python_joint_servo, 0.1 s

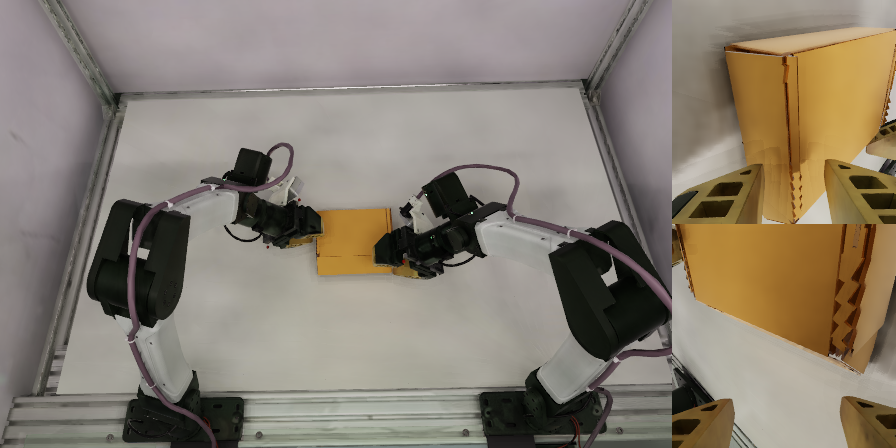R joints 27 97 50 -20 -39 33, 257 -58 58, -1 70 -71, 1 -71 -70, 53. L joints -17 108 63 -25 42 -25, 331 83 49, 2 -72 -70, -1 -70 72, 29. Camera -141 21 943, 49 2 -87, -1 -100 -3
right.servo_j([0.467, 1.685, 0.870, -0.352, -0.689, 0.578])
right.gripper.move(0.053)
left.servo_j([-0.295, 1.893, 1.102, -0.444, 0.740, -0.430])
left.gripper.move(0.029)

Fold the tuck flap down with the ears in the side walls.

right.servo_j([0.470, 1.685, 0.874, -0.353, -0.682, 0.582])
right.gripper.move(0.054)
left.servo_j([-0.296, 1.894, 1.108, -0.462, 0.741, -0.430])
left.gripper.move(0.030)
